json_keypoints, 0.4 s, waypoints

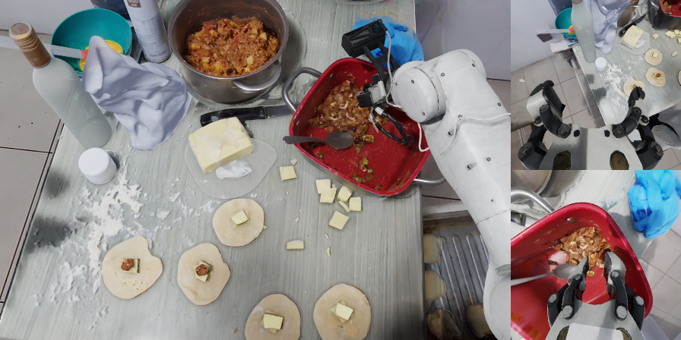R 687 -158 89, 49 22 -84, 53 -85 8, 28. L 355 440 260, 75 -31 -58, -40 -92 -3, 120. Camera 189 8 815, 39 5 -92, 12 -99 0
{"right": {"points": [628.2, -184.4, 189.8, 674.4, -137.3, 86.7, 699.6, -177.8, 90.6]}, "left": {"points": [264.1, 477.4, 329.2, 326.6, 376.2, 257.4, 382.8, 504.6, 262.1]}}

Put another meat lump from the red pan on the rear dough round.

{"right": {"points": [628.0, -184.7, 142.0, 673.8, -137.2, 38.9, 699.5, -178.3, 42.9]}}
